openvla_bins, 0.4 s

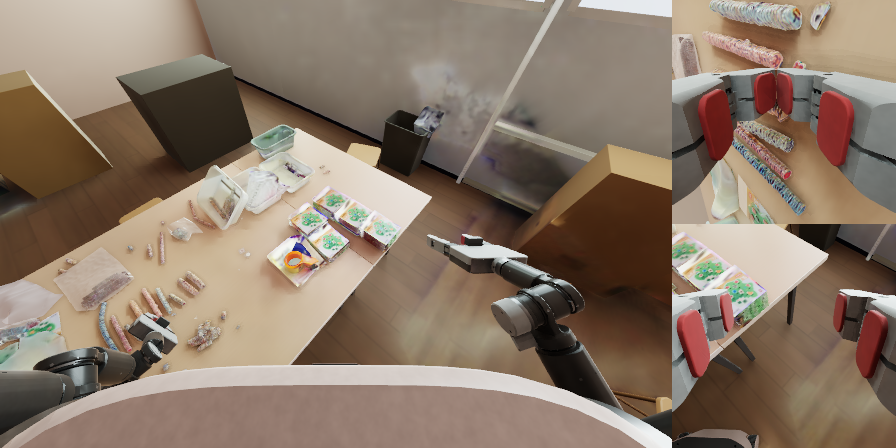R 396 56 815, -1 -17 98, 100 1 2, 105. L -740 403 940, -60 14 79, 60 73 32, 12. Base. Camera 1002, 0 -61 -79

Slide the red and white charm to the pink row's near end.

128 128 129 128 128 128 253 125 126 129 127 122 121 29 128 128 128
